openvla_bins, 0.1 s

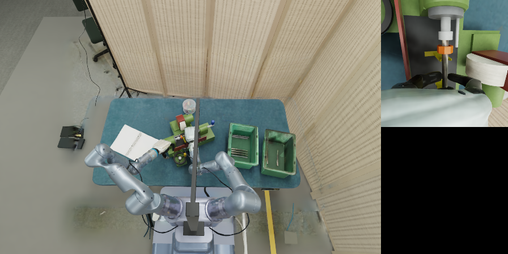R -16 52 1446, -12 18 98, -37 -92 12, 9, tips 1 107 99, -20 120 130, -26 79 87, -42 75 79, -59 69 78. L -125 165 1321, 42 60 68, 52 -78 36, 46, tips 4 86 124, 21 127 146, 30 69 105, 44 68 91, 58 62 77. Camera 1407, -2 -48 -88

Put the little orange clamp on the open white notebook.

128 127 126 128 128 128 0 128 128 128 128 128 128 128 128 128 128 128 128 128 128 128 136 123 127 126 135 118 131 128 128 128 128 128 128 128 128 128 128 128 128 128 128 128
